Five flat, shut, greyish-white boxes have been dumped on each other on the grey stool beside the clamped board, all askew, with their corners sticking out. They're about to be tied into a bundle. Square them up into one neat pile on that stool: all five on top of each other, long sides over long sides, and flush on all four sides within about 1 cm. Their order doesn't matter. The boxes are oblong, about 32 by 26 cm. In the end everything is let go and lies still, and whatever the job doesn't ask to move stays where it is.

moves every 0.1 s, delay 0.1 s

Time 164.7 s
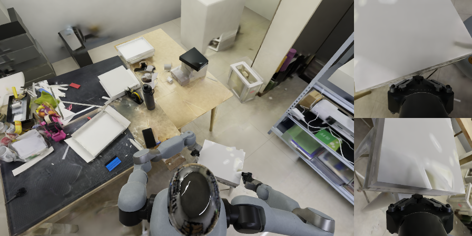C557 R618855357484572567529438573000e643725257 L541853388534594494438517424000e445757342

R502499500500501499500 L496502500500500502500
R506500498500502498500 L492502502501499503500
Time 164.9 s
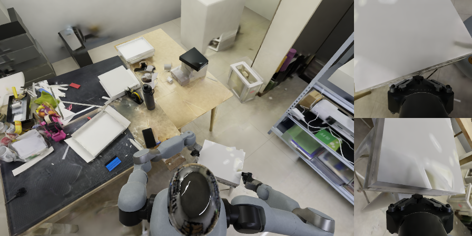C557 R618855357484572568530438573000e643725257 L541854388534594493438517424000e445757343

R507508498 L493508505501497504500
R507516498499501499500 L494516506501495504500
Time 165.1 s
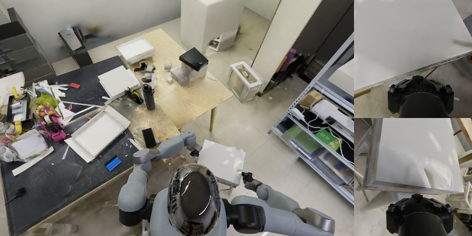C557 R619855357486572568529438572000e643726257 L539854388532595494438516423000e445757343

R503520501 L499520505500494504500
R500519503 L502521502499494503500e516501500
